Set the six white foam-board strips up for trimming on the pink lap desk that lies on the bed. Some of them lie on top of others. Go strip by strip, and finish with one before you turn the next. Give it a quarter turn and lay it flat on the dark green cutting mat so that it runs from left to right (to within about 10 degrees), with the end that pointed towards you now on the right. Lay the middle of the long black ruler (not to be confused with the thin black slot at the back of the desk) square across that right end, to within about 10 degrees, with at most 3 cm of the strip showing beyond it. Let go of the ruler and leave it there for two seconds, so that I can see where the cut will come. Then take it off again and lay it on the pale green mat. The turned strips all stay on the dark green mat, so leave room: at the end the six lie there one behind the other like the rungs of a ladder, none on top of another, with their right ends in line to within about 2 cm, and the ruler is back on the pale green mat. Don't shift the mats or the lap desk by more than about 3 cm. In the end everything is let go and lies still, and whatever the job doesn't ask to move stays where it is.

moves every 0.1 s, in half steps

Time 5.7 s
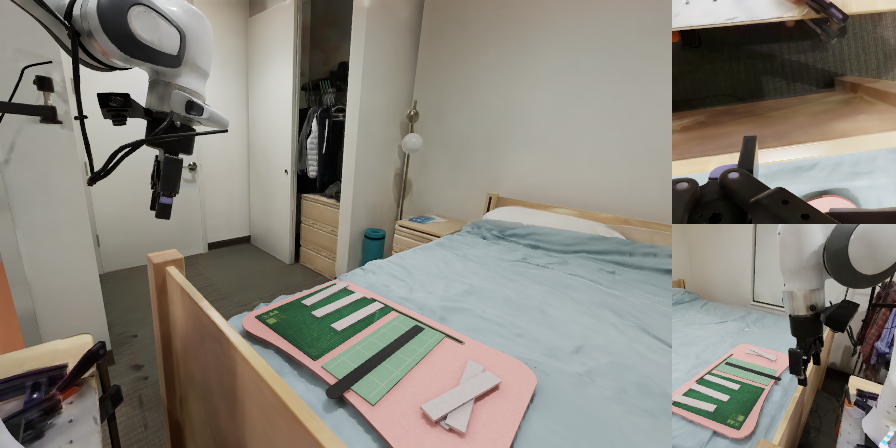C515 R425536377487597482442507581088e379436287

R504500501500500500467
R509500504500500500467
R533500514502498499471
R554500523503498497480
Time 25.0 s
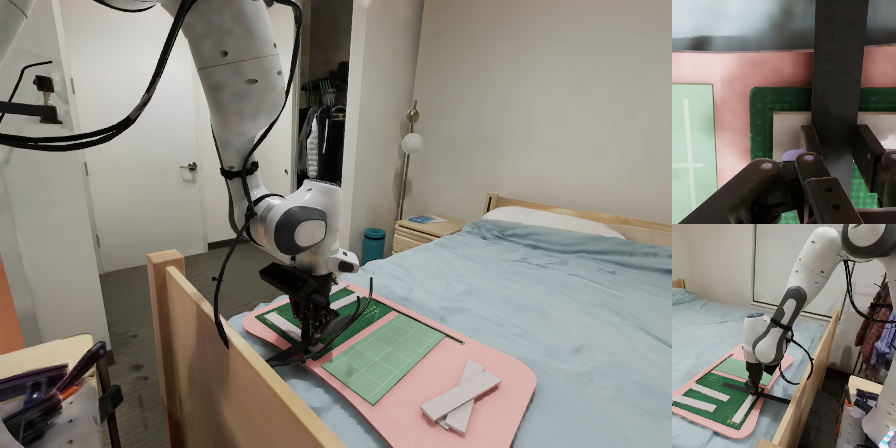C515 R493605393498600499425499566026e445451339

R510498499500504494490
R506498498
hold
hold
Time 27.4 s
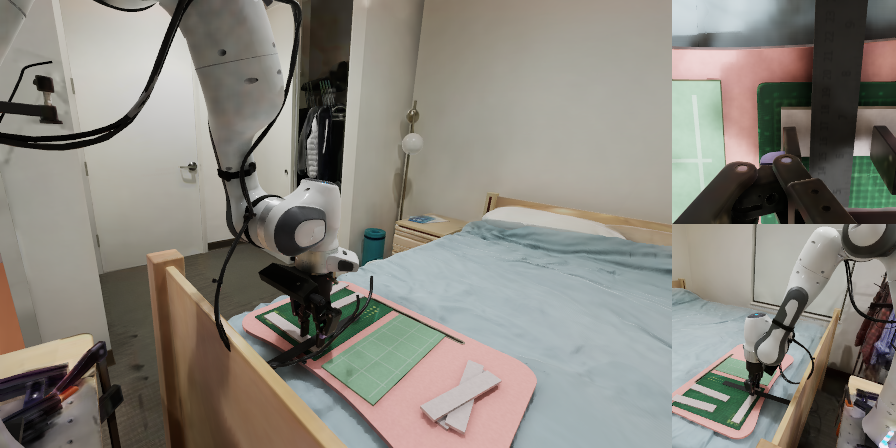C515 R495604392500600500426500568046e445451338

R500452500
R498442499
R496434499
R492442500
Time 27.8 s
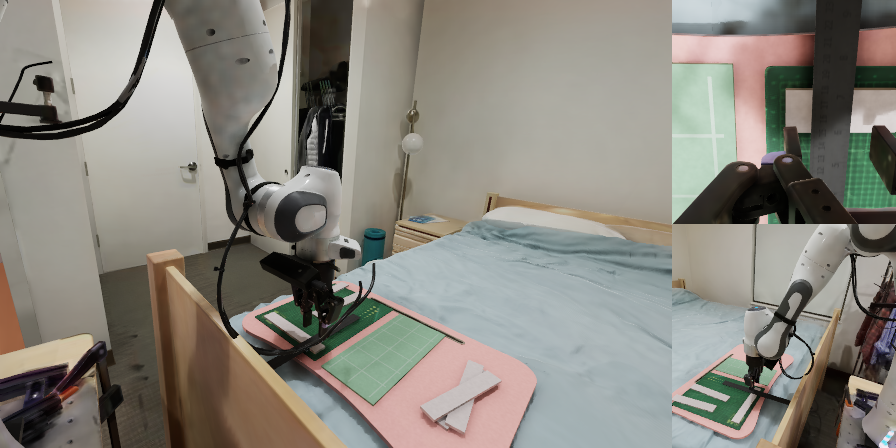C515 R496597392502600500426502568045e441447336

R490452501
R489470499
R489486499
R490494501502500506500
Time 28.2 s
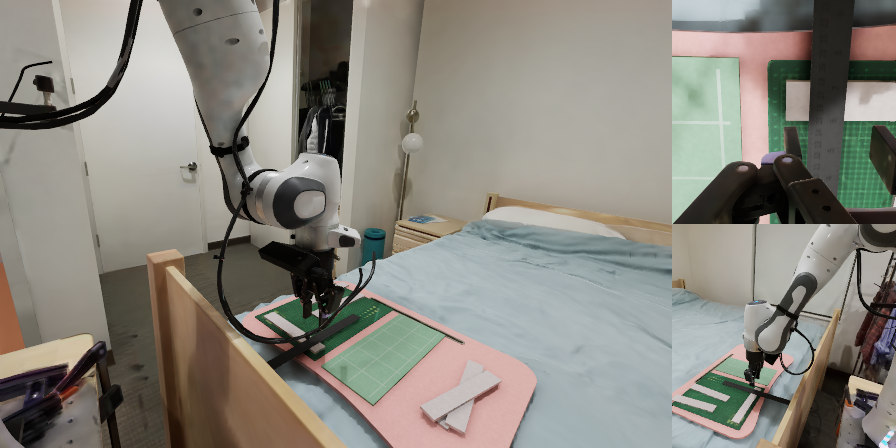C515 R496593392503600499426503567045e438445334

R492498502502500506500
R493498504502500506500
R495498503502500506500
R495498503
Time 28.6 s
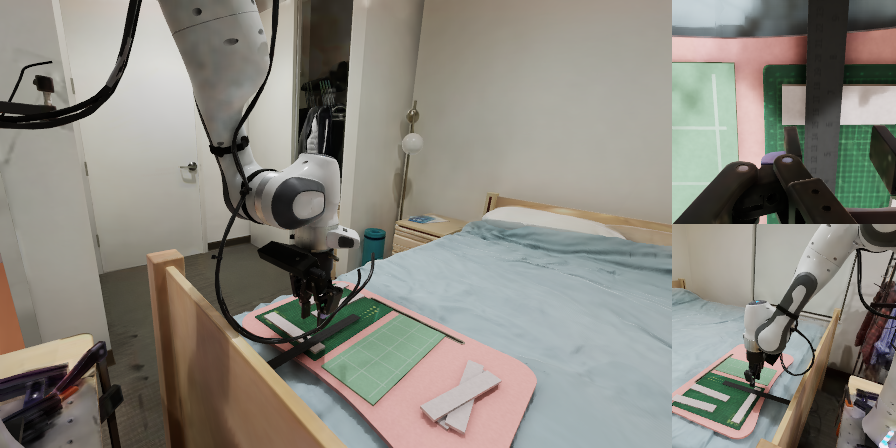C515 R495593392501600499427501568045e438444333

hold
hold
R503498503
R505498503
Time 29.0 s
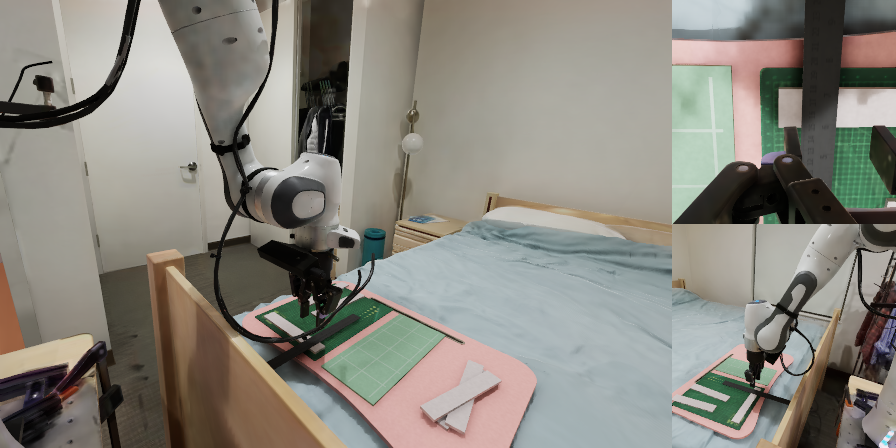C515 R494593392500600500426500567045e438444333

R505500503
hold
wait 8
R500512500
R500522500
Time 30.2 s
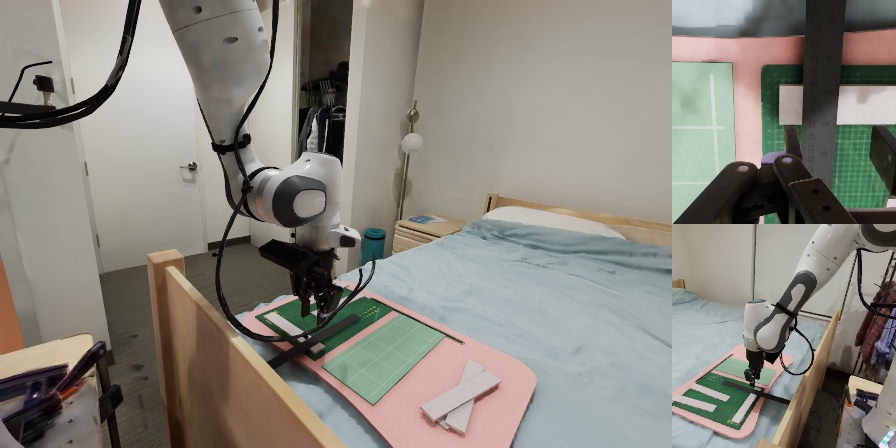C515 R494592392500600500426500567045e438444333

R499540498
R499554498
R504560501
R507564502
